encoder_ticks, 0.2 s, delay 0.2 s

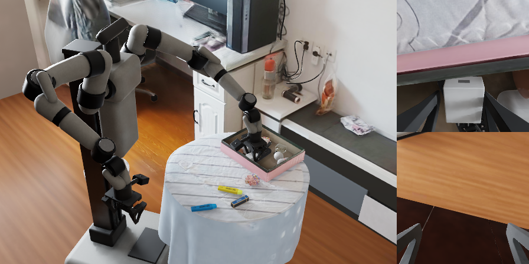R joints -75 102 -90 -109 3 8 -58, 247 -453 179, -1 0 -100, 98 -22 -1, 89. L joints -59 26 -70 -56 -23 -17 -62, 518 177 42, -1 -1 -100, -77 64 0, 46. Camera 846 -1387 1249, -29 77 -56, 94 35 0
1194,3206,1026,809,2087,2134,1386,89,1378,2348,1248,1412,1786,1859,1347,46

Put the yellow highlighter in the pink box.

1194,3206,1026,809,2087,2134,1386,89,1370,2356,1244,1397,1795,1864,1342,46
